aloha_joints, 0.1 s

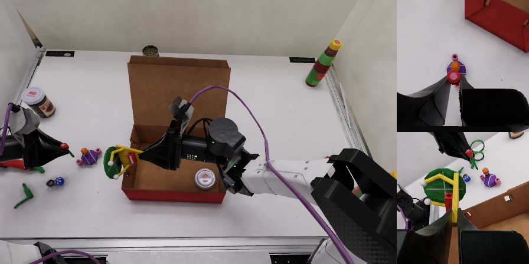R joints 45 102 47 56 -35 30, 251 108 173, 17 99 0, 85 -15 -50, 7. L joints 33 94 61 -65 65 97, 290 329 120, 45 -79 -42, -86 -51 4, 16. Camera -1 5 702, 51 -4 -86, -2 -100 4
[0.572, 1.639, 1.066, -1.140, 1.140, 1.685, 0.18, 0.792, 1.786, 0.824, 0.971, -0.609, 0.524, 0.08]

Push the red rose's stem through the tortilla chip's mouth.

[0.573, 1.618, 1.077, -1.138, 1.167, 1.695, 0.00, 0.792, 1.786, 0.824, 0.971, -0.609, 0.524, 0.00]
